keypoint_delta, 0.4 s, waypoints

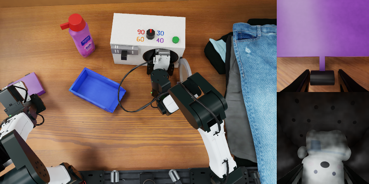R 90 838 457, 7 14 99, 100 -1 -7, 44. L -410 863 251, -29 83 47, 85 0 52, 33. Camera 894, 0 95 33, 100 0 0

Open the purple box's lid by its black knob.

R500499499489501501508501500 L500500500486500492513500508
